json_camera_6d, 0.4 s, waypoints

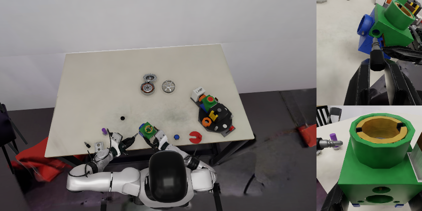R -51 151 1015, -75 -53 40, 66 -63 41, 63. L -136 177 965, 69 -37 62, 73 37 -58, 16. Camera 1049, 0 -50 -87
{"right": {"position": [-0.051, 0.151, 1.015], "rotation": [-0.038, -0.569, -0.821, 0.661, -0.631, 0.407], "gripper": 0.063}, "left": {"position": [-0.136, 0.177, 0.965], "rotation": [0.010, -0.851, -0.525, 0.725, 0.367, -0.582], "gripper": 0.016}}

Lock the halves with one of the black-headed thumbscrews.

{"right": {"position": [-0.051, 0.151, 1.015], "rotation": [-0.036, -0.569, -0.821, 0.661, -0.630, 0.407], "gripper": 0.049}, "left": {"position": [-0.134, 0.173, 0.966], "rotation": [0.013, -0.847, -0.532, 0.718, 0.378, -0.584], "gripper": 0.001}}
